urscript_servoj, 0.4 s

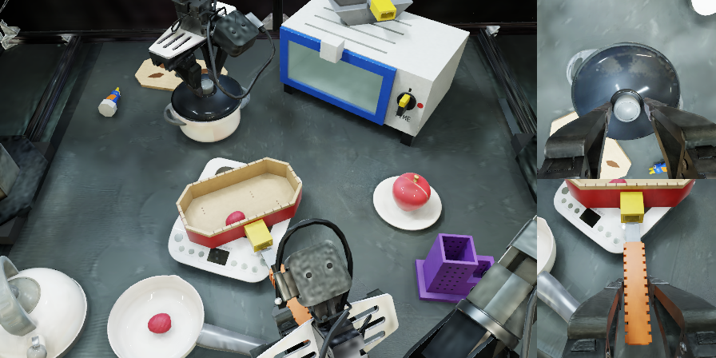R joints 43 45 -18 -51 88 123, -200 -13 53, 75 34 -57, 42 -91 1, 21. L joints 26 9 17 -4 60 64, 162 121 86, -5 -8 -100, -81 59 -1, 30. Camera -425 2 559, 63 2 -77, 1 -100 -2
servoj([0.7460, 0.7880, -0.3174, -0.8929, 1.5395, 2.1444]) # right
rq_move(171) # right
servoj([0.4569, 0.1646, 0.2934, -0.0784, 1.0427, 1.1109]) # left
rq_move(135) # left

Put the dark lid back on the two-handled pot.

rq_move(255) # right
servoj([0.4544, 0.1661, 0.2847, -0.0736, 1.0568, 1.1050]) # left
rq_move(73) # left
